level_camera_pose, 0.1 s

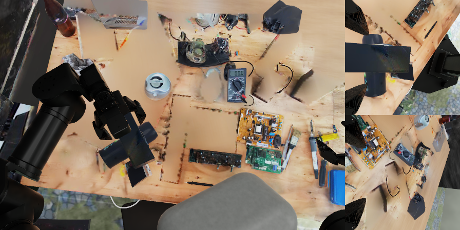R 473 1019 196, -43 60 67, 84 -2 55, 92. L -140 1022 189, 19 92 -33, -88 1 -47, 92. Camera 1202, 0 97 23, 100 0 0
R618755299457560567584498555092 L465756297519592467412501453092

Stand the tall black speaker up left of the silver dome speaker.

L466762296518592464411499454092
